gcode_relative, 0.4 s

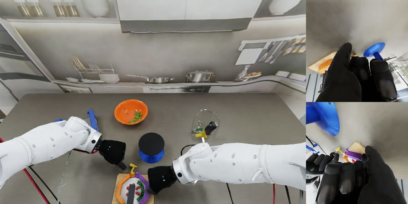R 341 -36 16, 0 0 -100, 3 -100 0, 0, tips -6 -139 170, -11 -153 163, -13 -137 112, 1 -131 102, 13 -132 90. L 415 119 18, -25 0 -97, -4 -100 1, 0, tips 19 145 173, 6 156 172, 2 139 117, 13 138 106, 27 128 86. Camera 118 -33 696, 71 2 -70, 2 -100 -1

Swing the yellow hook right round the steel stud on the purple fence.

T2 G91 G1 X-0.2 Y-22.5 Z-0.7 A0.2 B0.4 C0.1 S0.0
